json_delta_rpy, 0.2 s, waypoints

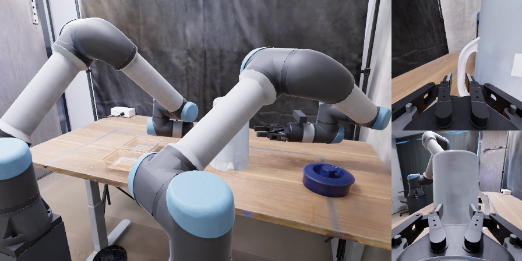R 613 -278 138, -27 96 1, 96 27 0, 53. L 675 -90 86, 40 -91 -12, -92 -39 -7, 28. Camera -367 -376 486, 88 33 -34, 35 -94 0

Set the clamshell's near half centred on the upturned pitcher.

{"right": {"position": {"x": -0.9, "y": -8.3, "z": 10.8}, "rotation": {"roll": -0.5, "pitch": -0.3, "yaw": -1.1}, "grip": 0.14}, "left": {"position": {"x": -5.9, "y": 12.9, "z": 13.5}, "rotation": {"roll": 2.0, "pitch": -0.5, "yaw": 0.0}}}
